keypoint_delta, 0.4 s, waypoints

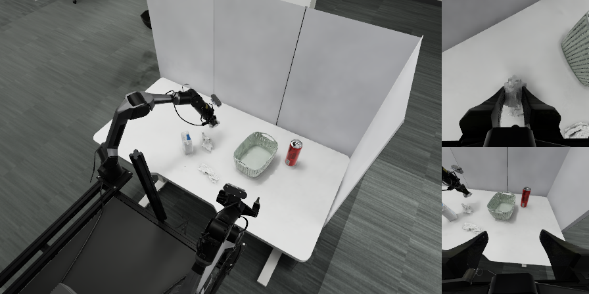R 81 908 478, 42 47 78, 90 -7 -43, 100. L -39 1052 975, 38 90 19, 45 -1 -89, 28. Camera 1149, 0 79 61, 100 0 0

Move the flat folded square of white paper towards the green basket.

L552538471487502520514502471
